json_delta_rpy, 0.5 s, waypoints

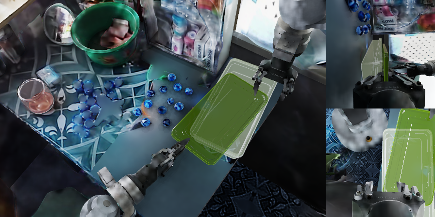R 486 -34 115, -15 8 -99, 46 89 0, 59. L 374 185 73, 70 -71 -3, 1 -4 100, 11. Camera 12 184 861, 51 8 -86, 4 -100 -6

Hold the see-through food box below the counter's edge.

{"right": {"position": {"x": -0.3, "y": 0.0, "z": -0.6}, "grip": 0.57}, "left": {"position": {"x": 0.6, "y": 88.4, "z": 43.1}, "rotation": {"roll": 13.9, "pitch": -13.3, "yaw": 1.7}, "grip": 0.00}}
